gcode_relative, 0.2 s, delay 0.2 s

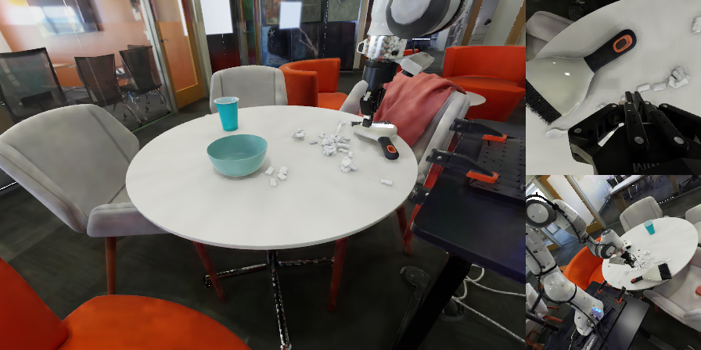R 410 -55 98, 3 -1 -100, -4 100 -1, 8. Camera 175 616 347, 60 -59 -54, -73 -68 -6

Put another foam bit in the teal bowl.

G91 G1 X0.4 Y0.2 Z0.3 A0.0 B0.0 C0.0 S0.2
